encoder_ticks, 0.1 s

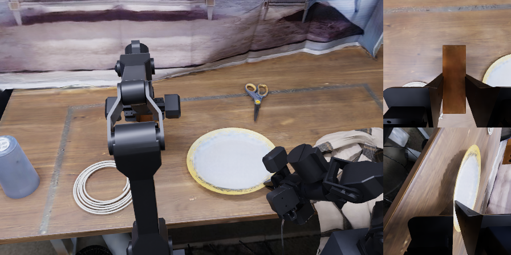R joints 55 64 14 7 14 -77, 194 -50 42, 60 43 -68, 55 40 74, 1. L joints 0 98 77 -49 1 3, 388 249 118, 33 -1 -94, -5 -100 0, 23. Camera -317 214 768, 71 -9 -70, -12 -99 0
2671,2779,2202,2124,2208,1171,1,2052,3168,2921,1492,2060,2083,23

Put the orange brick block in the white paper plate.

2653,2827,2236,2079,2176,1170,0,2052,3168,2921,1492,2060,2083,0
